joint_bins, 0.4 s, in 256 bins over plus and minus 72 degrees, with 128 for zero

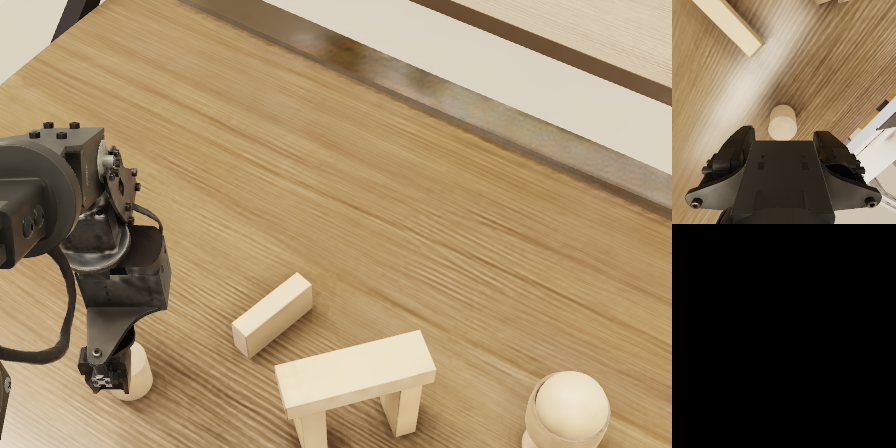R joints 32 -4 38 2 56 88, 203 126 59, -1 1 -100, -85 -53 0, 50. Camera 3 -154 576, 53 32 -79, 53 -85 0

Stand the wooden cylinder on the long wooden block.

128 128 128 128 128 128 255
